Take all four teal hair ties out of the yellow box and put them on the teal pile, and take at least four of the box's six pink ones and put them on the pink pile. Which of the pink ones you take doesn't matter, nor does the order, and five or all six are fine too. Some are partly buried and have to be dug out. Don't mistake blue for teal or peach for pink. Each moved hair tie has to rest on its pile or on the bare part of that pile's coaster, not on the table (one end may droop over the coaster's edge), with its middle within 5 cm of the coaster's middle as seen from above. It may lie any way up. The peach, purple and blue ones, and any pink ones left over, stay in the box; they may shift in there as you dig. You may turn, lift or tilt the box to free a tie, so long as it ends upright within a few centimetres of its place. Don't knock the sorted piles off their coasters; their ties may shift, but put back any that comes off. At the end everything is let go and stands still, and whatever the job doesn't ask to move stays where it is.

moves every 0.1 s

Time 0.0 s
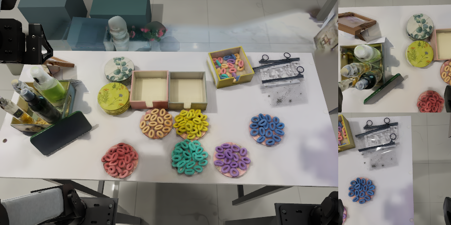C564 R602593322500588547600502496098 L427592328502587549600500496098

R492507507499498500460
R484515513497497499460
R471527524494495499460
R465536531492495499475
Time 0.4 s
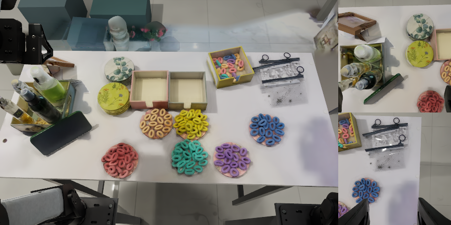C564 R595598327497589545600502504042 L427592328502587549600500496098

R461542536490495498487
R461543536490496498500
R461542536491496497500
R461542535491496497500
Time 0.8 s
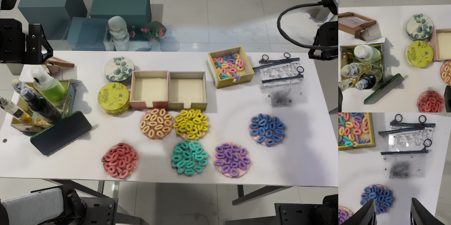C564 R580612339494594534599501514035 L427592328502587549600500496098

R460541536491496497500
R459538539493495497500
R458532544496495497500
R457530544496494498500
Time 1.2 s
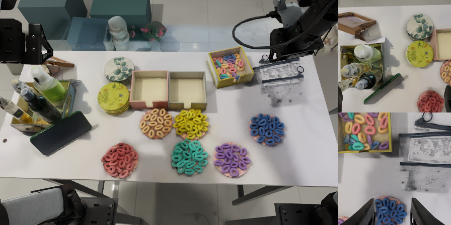C564 R565628350494598521597501523035 L427592328502587549600500496098

R457530544496494498500
R457531542495494498500
R463526535496495498500
R469521530498496499500
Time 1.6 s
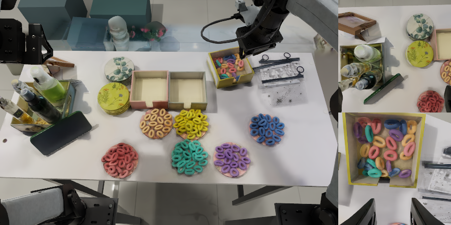C564 R551640362495599513595501531035 L427592328502587549600500496098

R482509519
R491501512
R496496506
R497496506
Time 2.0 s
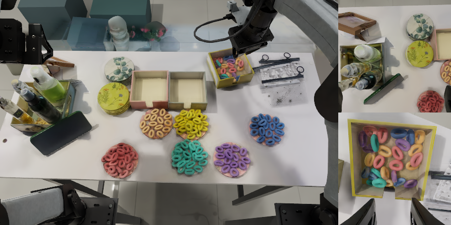C564 R549642364495599512595500532035 L427592328502587549600500496098

R497497505
R497497505
R498499504
R498501502
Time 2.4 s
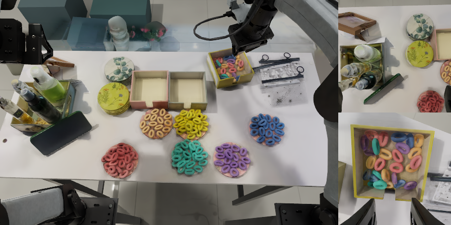C564 R548641365495599514595501532035 L427592328502587549600500496098

R499502500
hold
hold
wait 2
R501506500499506501507
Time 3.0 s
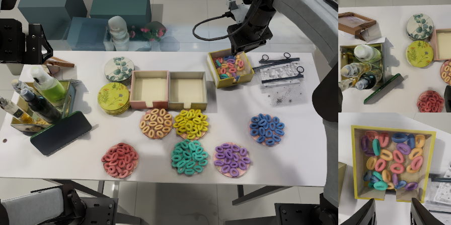C564 R548641365495599513595501531037 L427592328502587549600500496098

R501511500498512502507
R501518500496518502500
R502525499495522503500
R503530499494525503490
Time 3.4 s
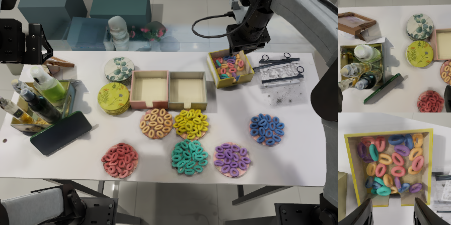C564 R548644366495599513599503515039 L427592328502587549600500496098

R503530497493527503490
R503529497493527504495
R503529498494527504500
R502527497494526504500
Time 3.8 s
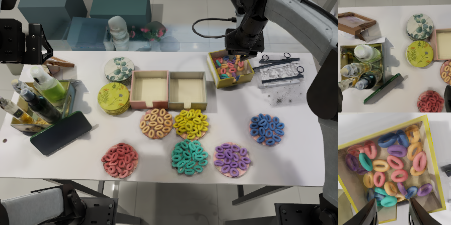C564 R547651367496599511599505490032 L427592328502587549600500496098

R502526496494525504500
R502520496495518504500
R502514496496511503500
R503510496497506502500
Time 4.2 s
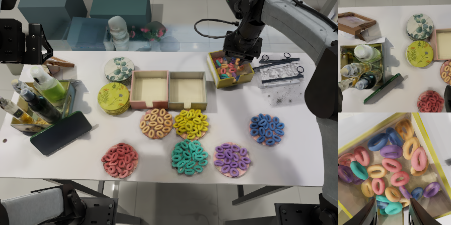C564 R547655366496599509596506474032 L427592328502587549600500496098

R503509497497503502500
R503509496497502502500
R503508497497501502500
R503507497
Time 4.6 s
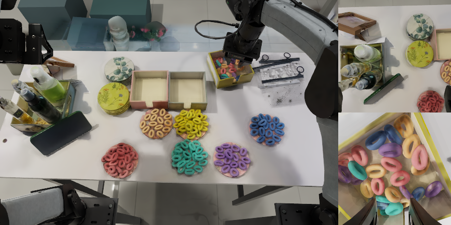C564 R547656366495600508596507472032 L427592328502587549600500496098

R503504499
R502502499
hold
hold
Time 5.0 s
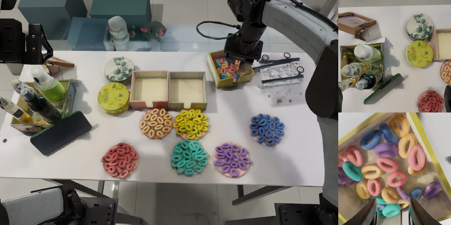C564 R548657365495600507596507471032 L427592328502587549600500496098

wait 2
R501507501499500498500
R503513502498500497500
R502512502498500497500
R501511504
R501506506501500498500
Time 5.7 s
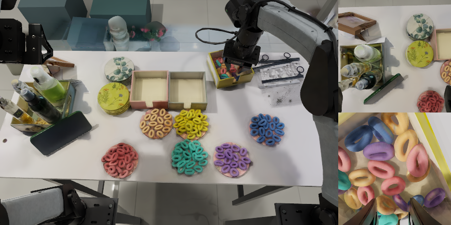C564 R548663365496600502596504471032 L427592328502587549600500496098

R501504506
R501505506501500498500
R501504506500500498500
R501505505
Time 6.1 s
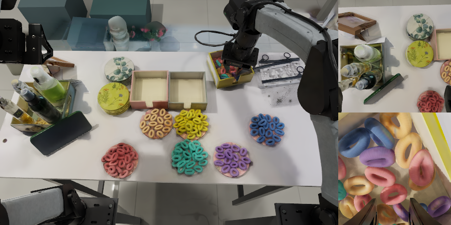C564 R548666365497600501596504471032 L427592328502587549600500496098

R501501507
R502501505
R502504505500500498500
R502504504
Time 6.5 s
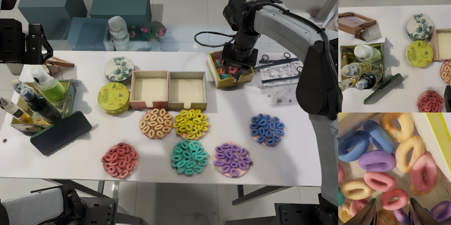C564 R548667365497600500596503471032 L427592328502587549600500496098

R501502505
R502502504
R502502504501500498495
R502502504501500498495
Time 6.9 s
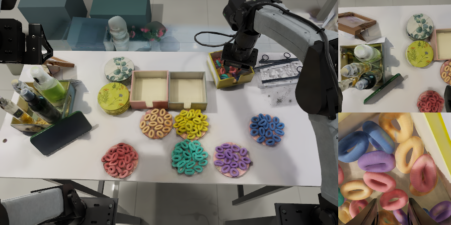C564 R548667365497600500596503471029 L427592328502587549600500496098

R501502504501500498494
R501502504501500498494
R501502504501500499494
R500501502500500499494
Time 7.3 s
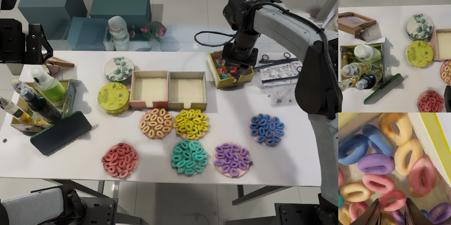C564 R548667366498600501596502471024 L427592328502587549600500496098

R500502502500500499495
R500501502500500499495
R501502501500500499507
hold
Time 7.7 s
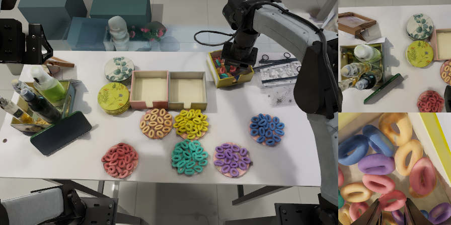C564 R548667366498600501596502471024 L427592328502587549600500496098

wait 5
R500492501502500500500
R500484503504500500500
R500472503507500501500
R500460504509500502500
R499447502511499503500
R498436500513498504500
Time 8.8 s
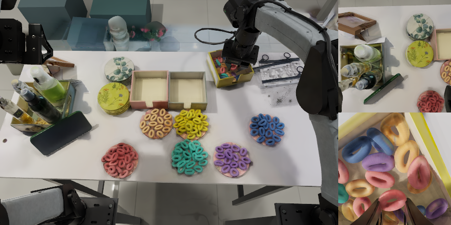C564 R549663367498600505596504471024 L427592328502587549600500496098

R497439497511487502500
R496449494508476500500
R495461491505467497500
R493465491505462496500
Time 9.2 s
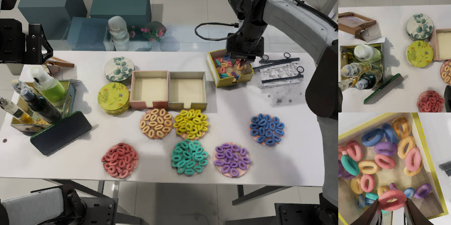C564 R550656365498600507599503489024 L427592328502587549600500496098

R492463495507464497500
R490461496507467499500
R491461498507476501500
R492462501508485502500
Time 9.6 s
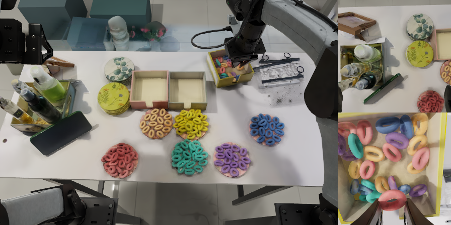C564 R549655364500600505599500515024 L427592328502587549600500496098

R492463502508491503500
R493464501508494503500
R492464501508495503500
R493465500507496503500
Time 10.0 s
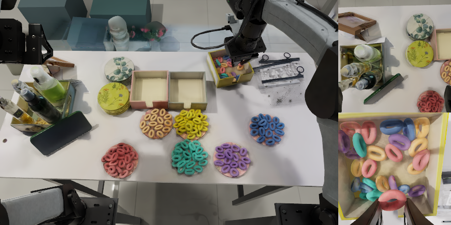C564 R549653364499600507598499520024 L427592328502587549600500496098

R493468500506497503500
R495477501505498503500
R497489501503499502500
R499499499
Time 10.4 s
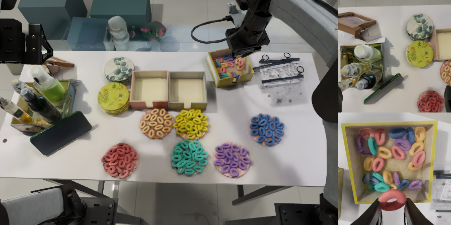C564 R548645364497599513598500522024 L427592328502587549600500496098

R499504498
R499504498
R499504498
R500504498
R500504498
R500504498
R500503499
R500502499
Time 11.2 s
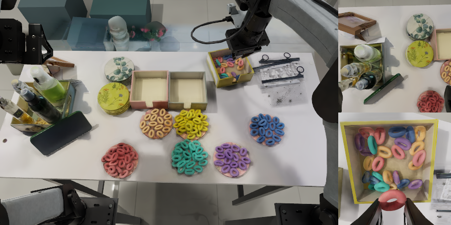C564 R548645364497599512598500522024 L427592328502587549600500496098

R500502499
R500502499
hold
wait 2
R490501492499501500500
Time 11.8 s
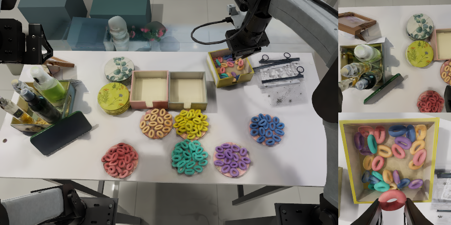C564 R548646364497599512597500522024 L427592328502587549600500496098

R481502483499503501500
R465502469498505502500
R455498461499508502500
R449495456499510503500
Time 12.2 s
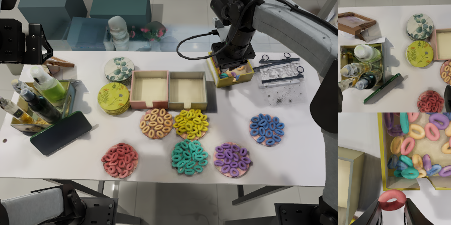C564 R535648353497600509597501522024 L427592328502587549600500496098

R448496455499512503500
R450499455499513503500
R451500456498514503500
R452500455498515503500
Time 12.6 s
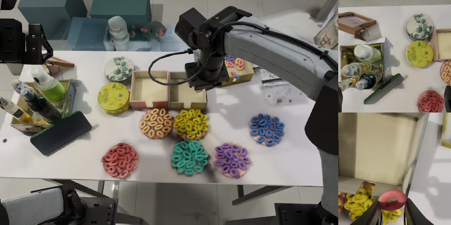C564 R519649338495600508598503518024 L427592328502587549600500496098

R451500456498515504500
R451500456498515504500
R451500456498515503500
R450501457498515503500
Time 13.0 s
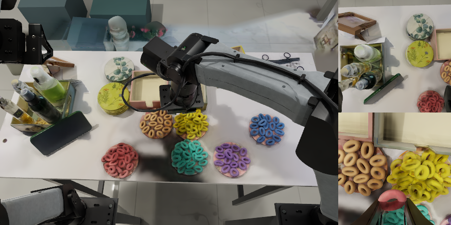C564 R500649319492600506599507509024 L427592328502587549600500496098

R447502459498515503500
R445506460497515502500
R447512459496515501500
R447513460496514501500
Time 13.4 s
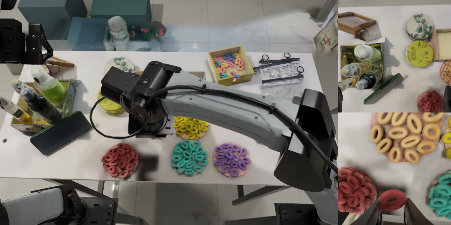C564 R481648303489599504599511501024 L427592328502587549600500496098

R448511460497514501500
R455513467498513502500
R462517473498512501500
R476527484498510500500
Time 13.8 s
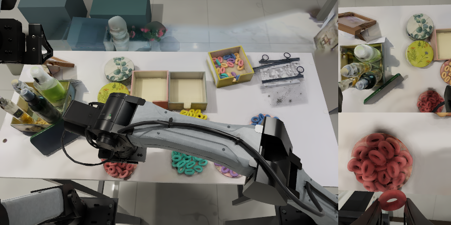C564 R467651290487599503599514493024 L427592328502587549600500496098

R483536492499508499500
R492537498500506498500
R500539499499505495500
R505534500499503494500
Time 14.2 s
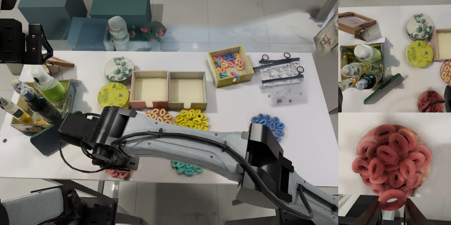C564 R463657288484599503598516489024 L427592328502587549600500496098

R505526501500503494500
R505520501500502495514
R504518501500502496508
R504518502500502496500
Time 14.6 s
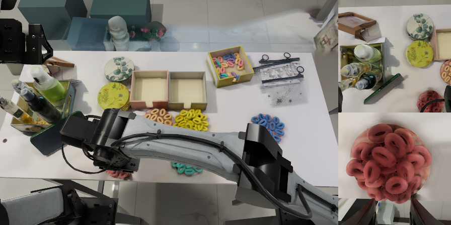C564 R463659288485599503598515488033 L427592328502587549600500496098

R504517502500502496500
R503514502500502496500
R503510502501501497500
R501504503
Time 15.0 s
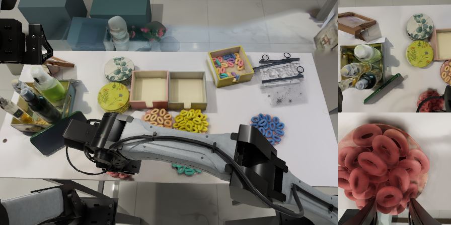C564 R464663288489599502598512487032 L427592328502587549600500496098

R500497503
R500497502
R499497501
R499497500
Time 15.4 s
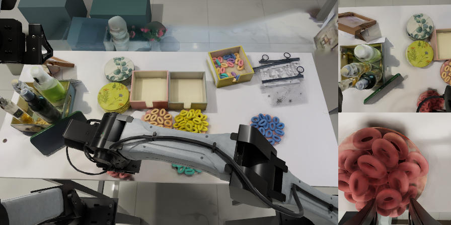C564 R464663288489599503599511487032 L427592328502587549600500496098

R499497500
R498497500
R499497500
R499497500
R498497500
R499497500
R499497500
R499497500
R499497500
R499497500
R499497500
R499497500
R499497500
R499497500
R499497500
R498497500
R499498500
hold
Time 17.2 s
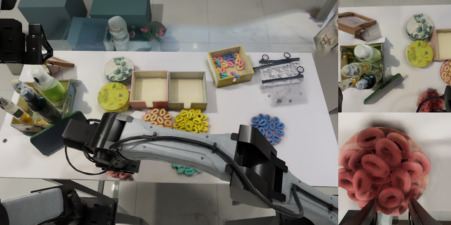C564 R464663288488599504598512487032 L427592328502587549600500496098

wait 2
R500487500500500502500
R500475500501500505500
R505461507502501507500
R514452513502502508500
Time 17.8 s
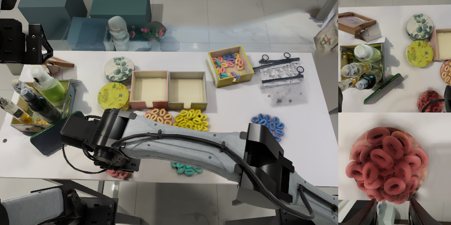C564 R464658288485599504598515487032 L427592328502587549600500496098

R530467529502504504509
R544488544501506499509
R555506556500507495500
R558512557500506493500
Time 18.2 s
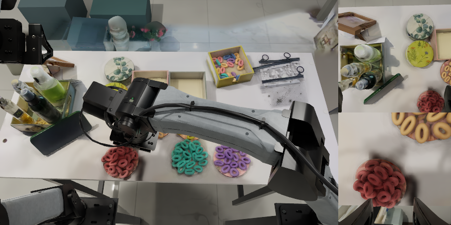C564 R473647299481598508596520481040 L427592328502587549600500496098

R556510553501504494500
R554504550501503495500
R554502550502503495500
R556503551502504495500
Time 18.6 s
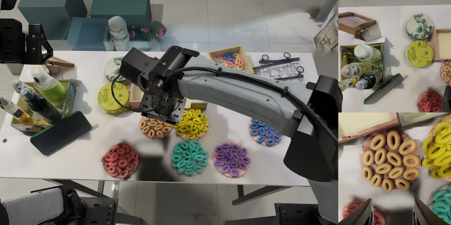C564 R491649319487599510595515472040 L427592328502587549600500496098

R557505551502504494500
R557506551501504494500
R557506550501503494500
R558506550501503493500
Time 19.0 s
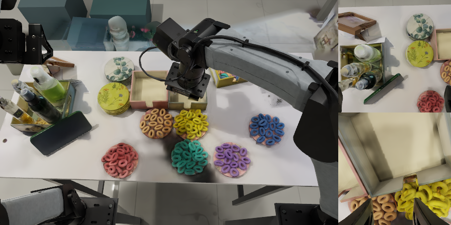C564 R508649337491599512592513464040 L427592328502587549600500496098

R557506550501503493500
R554506552501503494500
R553512553500503494500
R554518552499503493500
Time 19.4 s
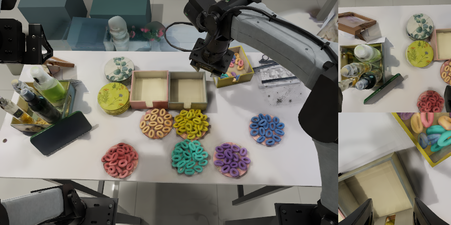C564 R525646354495599516590511458040 L427592328502587549600500496098

R552519549498503493500
R550517546498503493500
R541520538499501494500
R534524531499500495500
